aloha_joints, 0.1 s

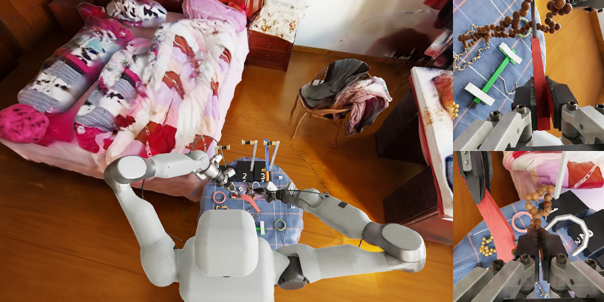R joints -76 -22 19 128 79 0 -18, 382 -133 307, 39 69 -60, 87 -49 0, 6. L joints -62 -64 112 -102 -140 39 27, 353 -49 299, -31 -63 -71, -51 -52 68, 10. Camera -100 -13 1442, 53 2 -84, 2 -100 -1
[-1.083, -1.124, 1.963, -1.777, -2.447, 0.682, 0.472, 0.10, -1.329, -0.381, 0.331, 2.237, 1.379, 0.004, -0.322, 0.06]

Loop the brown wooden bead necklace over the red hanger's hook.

[-1.118, -1.191, 2.024, -1.754, -2.470, 0.651, 0.541, 0.00, -1.352, -0.359, 0.326, 2.222, 1.357, 0.026, -0.322, 0.00]
